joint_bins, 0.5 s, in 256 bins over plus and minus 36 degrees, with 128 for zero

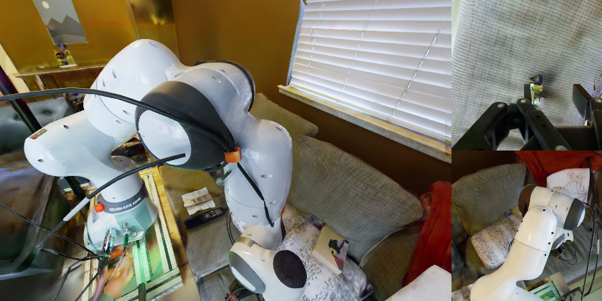R joints -50 55 -1 -123 15 176 6, 285 -394 -243, -1 1 -100, 95 31 -1, 50. Camera 98 -479 517, 38 71 -59, 88 -47 -1

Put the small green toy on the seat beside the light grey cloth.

118 134 130 142 134 124 129 144
